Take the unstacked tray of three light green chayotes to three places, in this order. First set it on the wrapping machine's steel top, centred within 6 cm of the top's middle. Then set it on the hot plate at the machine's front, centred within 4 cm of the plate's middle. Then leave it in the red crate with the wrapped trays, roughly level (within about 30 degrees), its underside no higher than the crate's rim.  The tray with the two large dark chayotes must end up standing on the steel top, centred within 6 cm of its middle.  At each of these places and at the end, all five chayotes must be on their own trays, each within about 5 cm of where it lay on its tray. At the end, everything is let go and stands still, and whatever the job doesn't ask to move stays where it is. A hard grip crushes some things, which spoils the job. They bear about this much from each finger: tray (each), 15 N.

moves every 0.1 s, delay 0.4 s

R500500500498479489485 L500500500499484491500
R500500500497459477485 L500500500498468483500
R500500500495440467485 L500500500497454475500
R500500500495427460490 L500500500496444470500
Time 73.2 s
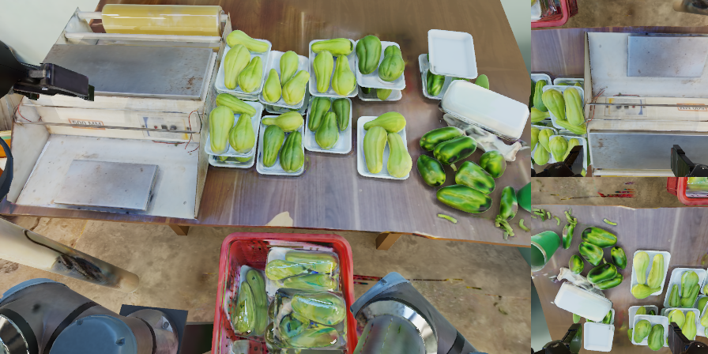C564 R600585321506587548400502509088 L418588335505588547400501510087

R500500500494420456500 L500500500496439467500
R500500500494417455500 L500500500496436465500
R500500500495435464500 L500500500497451473500
R500500500496453474500 L500500500498466482500
R500500500498470483500 L500500500499481490500
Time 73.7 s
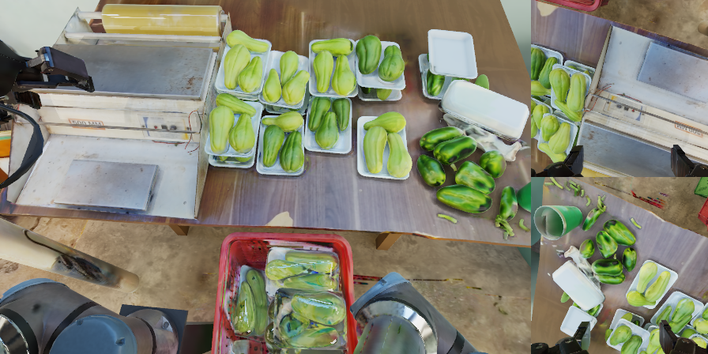C564 R600585321506588548409525467073 L418588335505588547405519476087

R500500500499484491500 L500500500499491495500
R500500500499492496500 L500500500500496498500
R500500500500496498500
hold
hold
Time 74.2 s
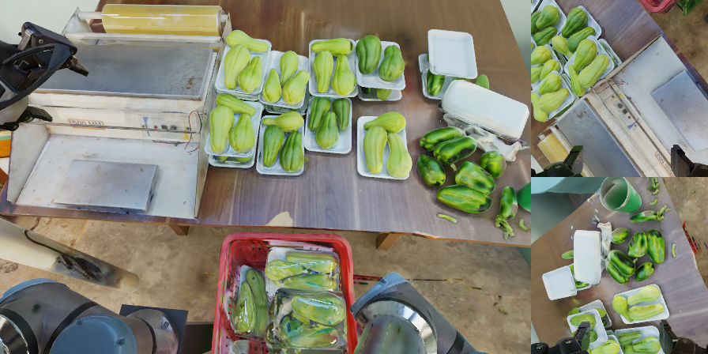C564 R600585321506587548457546422073 L418588335505588548434539436087

hold
hold
R501502501500500500500
R503508505499497499500
R506516510497491496500
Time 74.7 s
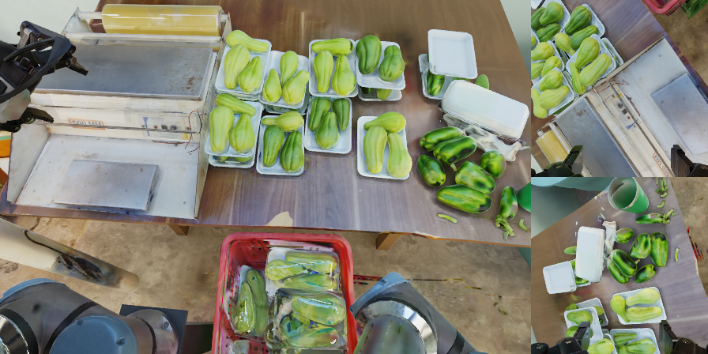C564 R600585321506587548461546421073 L418589335505588548435539435087

R509527517495484493500
R510539524493477490500
R511551530492471488500
R509563535491465486500
R506574538490459484500
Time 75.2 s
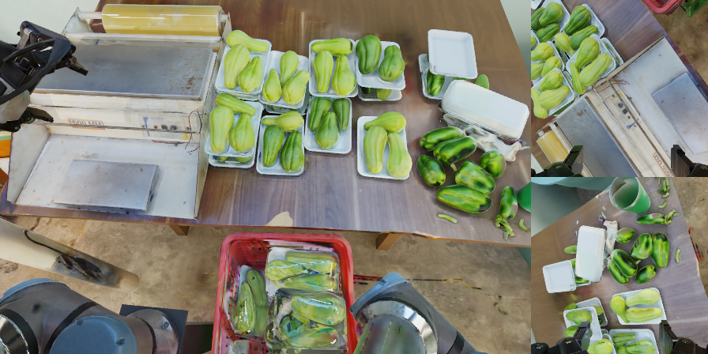C564 R601586322506588548464546419073 L418588335505588548435539435087

R501584540489455482500
R496592540489451481500
R489597538488448481500
R483601534488446481500
R477602530488446481500
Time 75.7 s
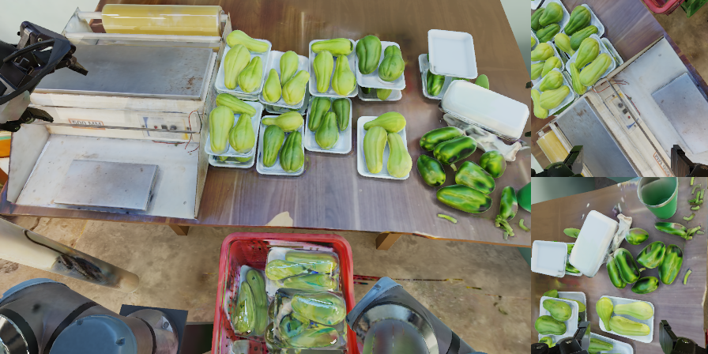C564 R604604332503591541502541409073 L418588335505588548435539435087

R472602524489446482500
R468599518489448483500
R466593511490450484500
R466585506491453485500
R468576501491458487500
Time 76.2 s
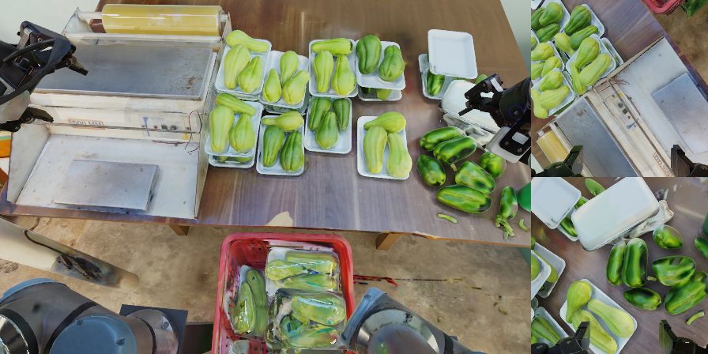C564 R600631342502595532552526419073 L418588335505588548435539435087

R471564498493464489500
R476552497494471491500
R482537497495479494500
R488524497497486496500
R493514498498492498500
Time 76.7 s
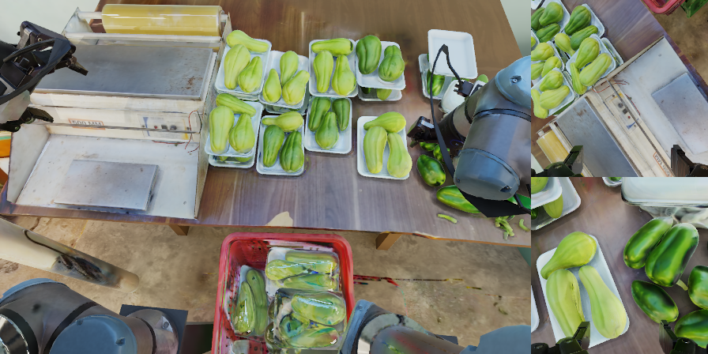C564 R591658345504597524588508454073 L418588335505588548435539435087

R496508499499496499500
R498504500
R499502500
hold
hold
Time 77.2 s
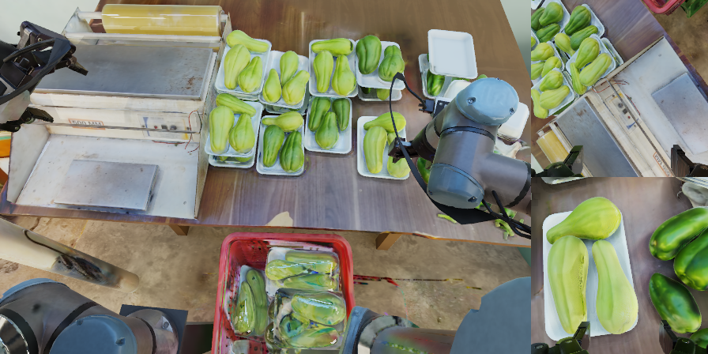C564 R586669344505598520597500474073 L418588335505588548435539435087

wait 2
L503502503
L514508509501500498500
L530517519502499497500
L551530528503499495500
L573542534505498493500
L595554535506498490500
L614563530506498488500
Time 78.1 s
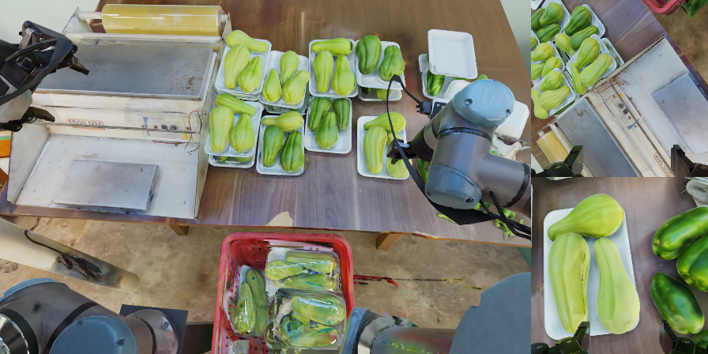C564 R585669344505598520597500475073 L419589336506588548435540435087

L593551520505498490500
L602557510505498488500
L610561497505498485500
L588549494504499488500
L597555482504499485500
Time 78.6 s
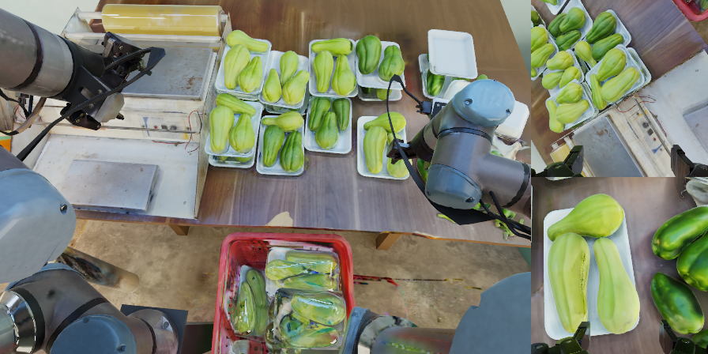C564 R585669344505598520597500475073 L445604347513584553440549437087

L600559468503499482500
L605564455502500479500
L582550460501500483500
L576549452500500482500
L568546447499500482500
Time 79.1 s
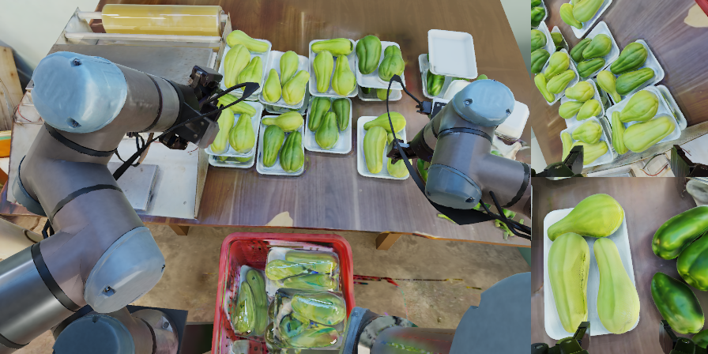C564 R585669344505598520597500475073 L474620346523579557449559438087

L563544443498500481500
L555540443497501482500
L543533449497501484500
L529524460497501488500
L518515474498501492500
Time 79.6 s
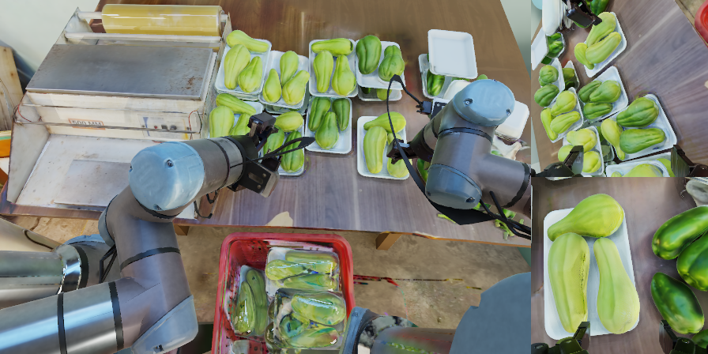C564 R586669344505598520597500475073 L498635334536573558460568439087

L509508485499500495500
L505504492
L502502496
L501501498
hold
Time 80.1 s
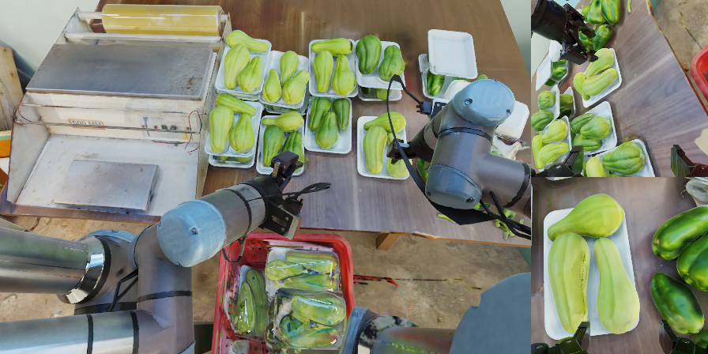C564 R586669344505598520597500475073 L510644320547568555470572437087

hold
hold
hold
R500506502
R501511505
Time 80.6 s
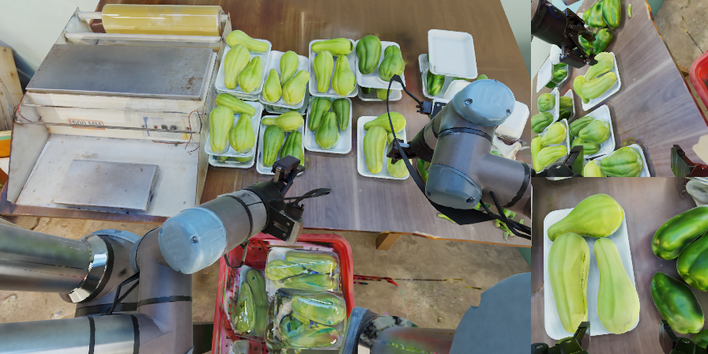C564 R586669344505598520597500475073 L511645319548568555471572437087

R501517507
R500518507
R500520505
R499520503
R499520501
R499519500
R499518499
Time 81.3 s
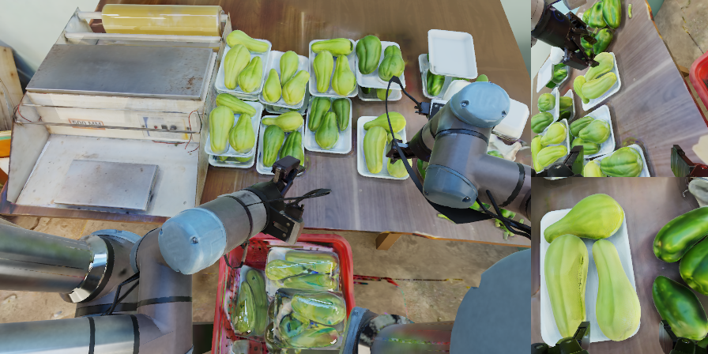C564 R586672346505598520597500475073 L511645319549568556471572437087

R499515499
R499514499
R499513499
R499512499
R499511499
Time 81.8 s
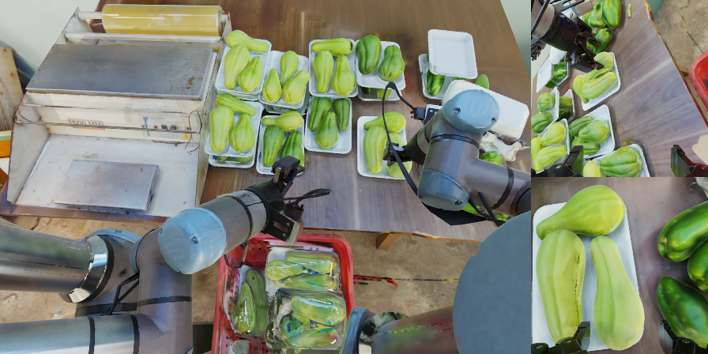C564 R586678347505598520597500475073 L511645319548568555471572437087

R499511499
R499510499
R499509499
R499509499
R499508499
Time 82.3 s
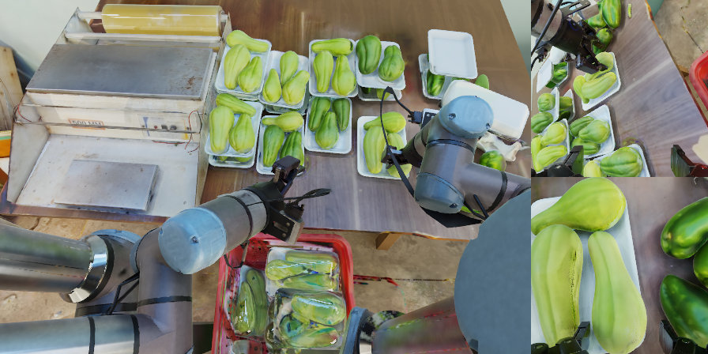C564 R586681347505598520597500475073 L511645319548568555471572437087

R499507499
R499506498
R499506498
R500506498
R500506499
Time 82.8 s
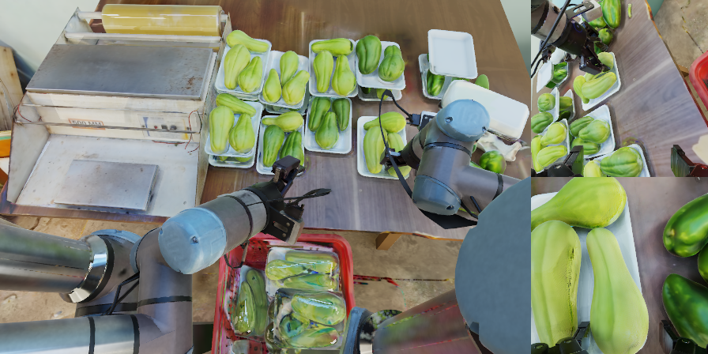C564 R586683347505598520597500475073 L511645319548568555471572437087

R500506499
R500506499
R500506499
R499506499
R499505499
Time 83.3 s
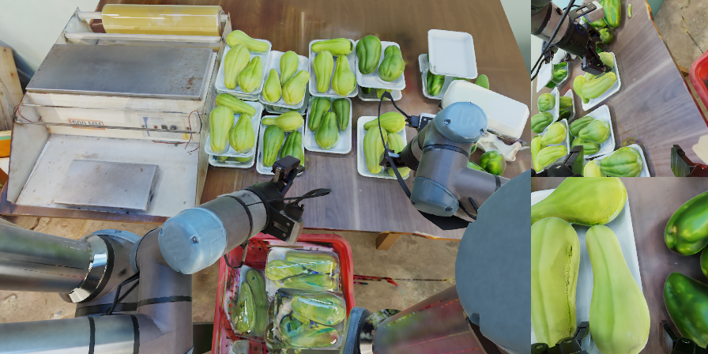C564 R586684347505598520597500475073 L511645319548568555471572437087

R499505499
R499505499
R499504498
R499504498
R500503498
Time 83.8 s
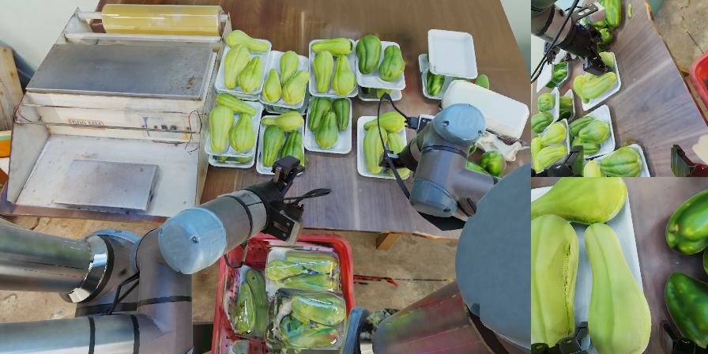C564 R586685347505598520597500475073 L511645319548568556471572437087

R500502499
R500502499
hold
hold
hold
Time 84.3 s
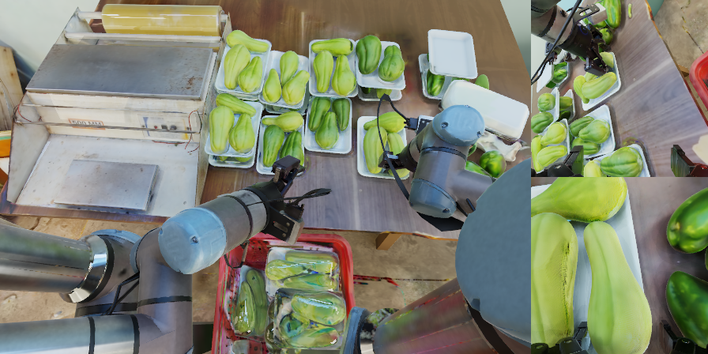C564 R586686347505598520597500475073 L511645319548568556471572437087

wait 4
R499500494
R498500488
R498500489
R497499486
R496499483500501500500
R496499485
R495500483
R495500481500502500500
R496500484
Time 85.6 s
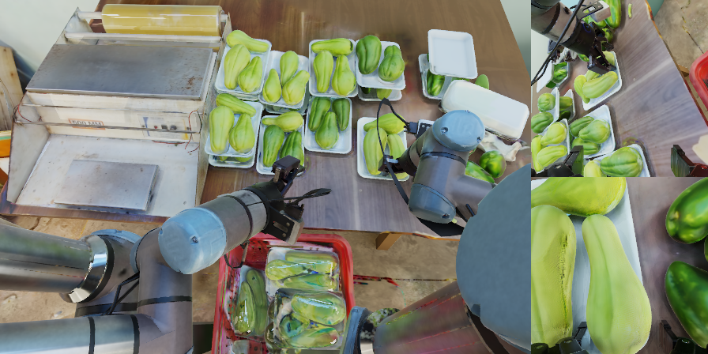C564 R585687344505598520597500475073 L511645319548568556471572437087

R495500483
R494500482500502500500
R495500485
R493500483500502500500
R492500482500503500500
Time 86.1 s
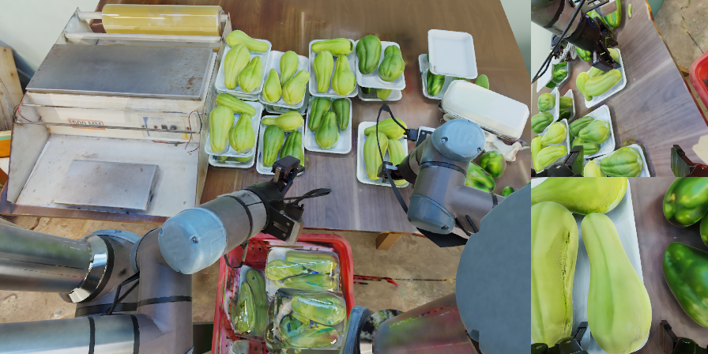C564 R584687339505598520596500473073 L511645319548568556471572437087

R493500484
R492500483500503500500
R490500482500503500500
R492500485
R490500484499503500500
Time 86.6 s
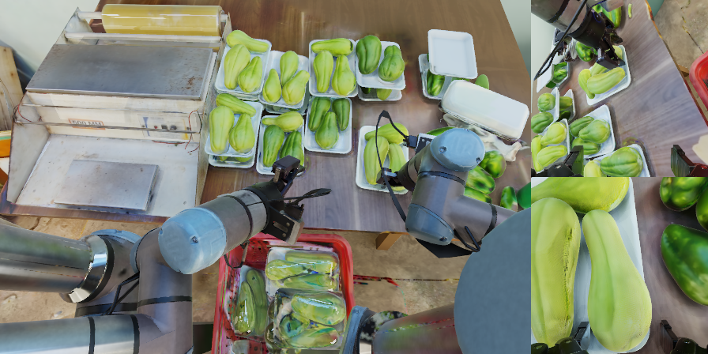C564 R583687334506598520596500471073 L511645319548568556471572437087

R489500483499504500500
R490500485499503500500
R489501484499504500500
R488501484500504500500
R486501483500505500500
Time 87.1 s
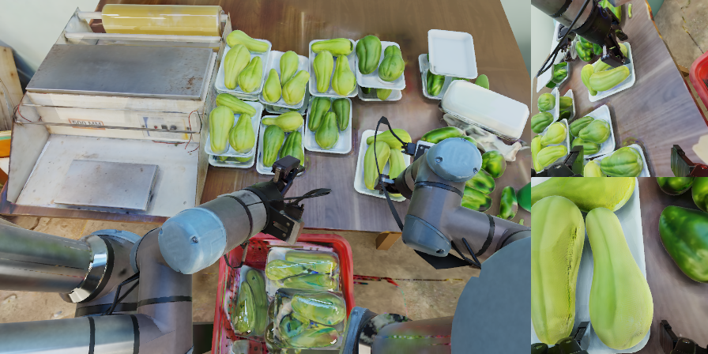C564 R580687330507598520595500468073 L511645319548568556471572437087

R485501481500505500500
R487501484500504501500
R486501483499504501500
R485502482499504501500
R487502484499504501500
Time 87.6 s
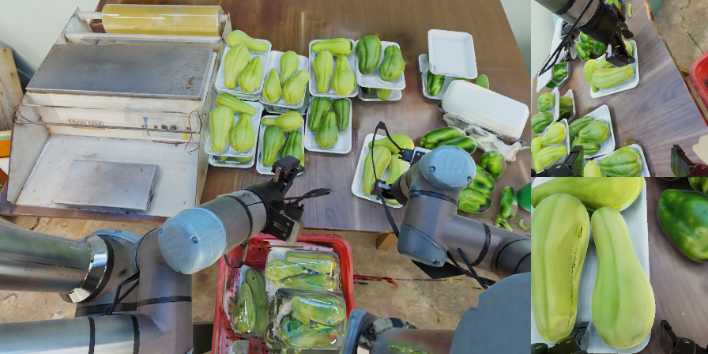C564 R577686325508598520593500464073 L511645319548568556471572437087

R485502483499504500500
R484503482499505500500
R500500500500500500500
hold
R504496504
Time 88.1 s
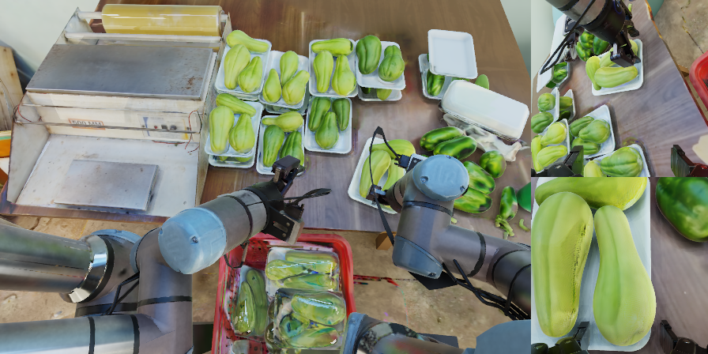C564 R574686321509598520592500460073 L511645319548568556471572437087

R504495504
R503494503
R502494502
R501495502
R500497501
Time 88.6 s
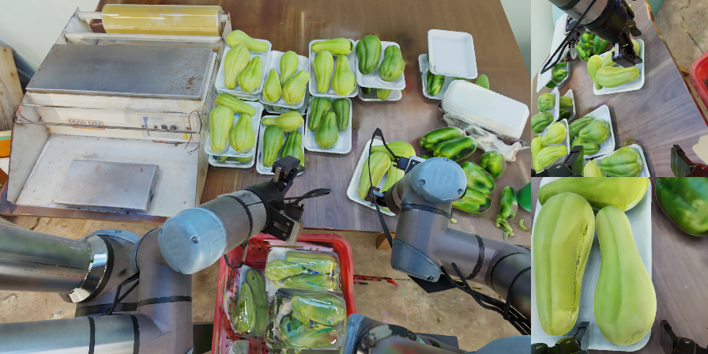C564 R573686321509598520591500459073 L511645319548568555471572437087

R500498501
R500498501
hold
hold
hold
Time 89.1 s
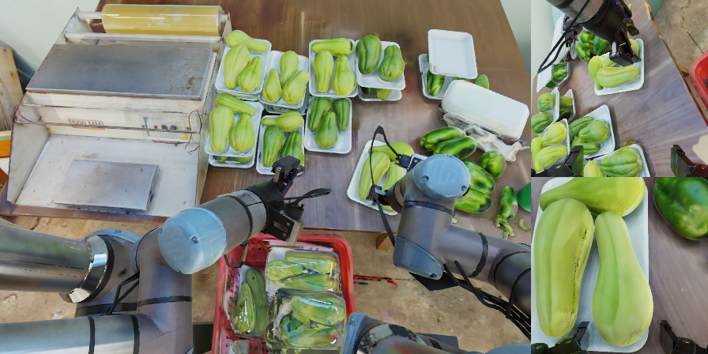C564 R574685321509598520591500460073 L511645319548568555471572437087

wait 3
R501498501
R501495502
R501489503 L506502500
R501485503 L511504500
R501481502 L517506500500501499500
R501480501 L521506500
R501484501 L518505500
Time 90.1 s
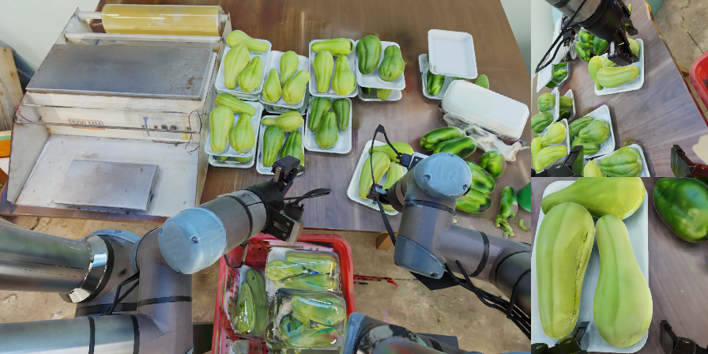C564 R574683321509598520592500460073 L511645319548568555471572437087

R500483500 L517505499
R500481500 L516504499
R500479500 L516505499499501499500
R500477500 L517505500
R500476500 L517505500
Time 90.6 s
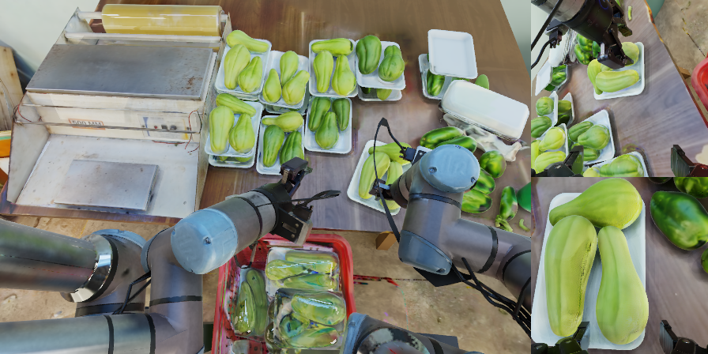C564 R575678322509598520592500460073 L516647319549567555471572437087

R500477500 L516505500
R501481505498500501479 L516505501500501499500
R503484510497500502479 L517505500
R504487515495500502479 L518505500
R505489518494500503490 L519505500500501499500
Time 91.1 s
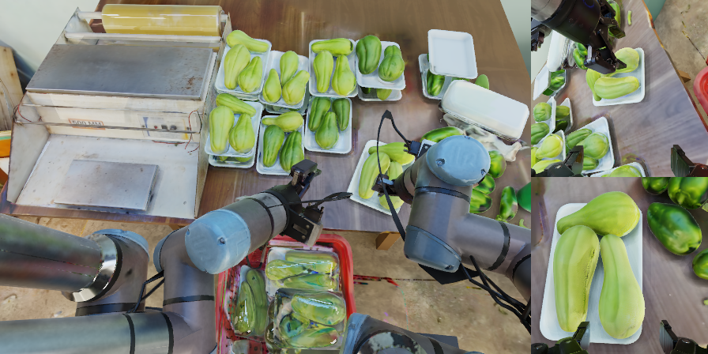C564 R575672322509598520592500460073 L520648318550568554471572437087

R505491520493501503493 L520506500
R504493516494501502500 L516504500
R504494516494501502500 L516505500499501499500
R504493517494500503500 L516505500
R504493518494500503500 L517505500
